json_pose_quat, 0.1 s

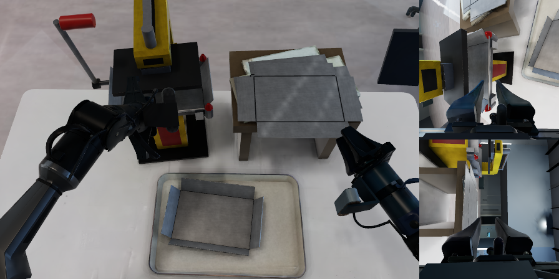R 339 -229 276, 88 48 0, 0 -1 100, 28. L 392 151 265, 59 -17 -79, -81 -12 -58, 24. Camera -3 2 878, 49 4 -87, 3 -100 -3
{"right": {"position": [0.339, -0.229, 0.276], "rotation": [0.357, 0.362, 0.607, 0.610], "gripper": 0.028}, "left": {"position": [0.392, 0.151, 0.265], "rotation": [0.150, -0.689, 0.648, -0.289], "gripper": 0.024}}

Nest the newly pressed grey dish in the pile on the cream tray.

{"right": {"rotation": [0.356, 0.362, 0.608, 0.611]}, "left": {"position": [0.393, 0.147, 0.265], "rotation": [0.152, -0.681, 0.654, -0.292]}}
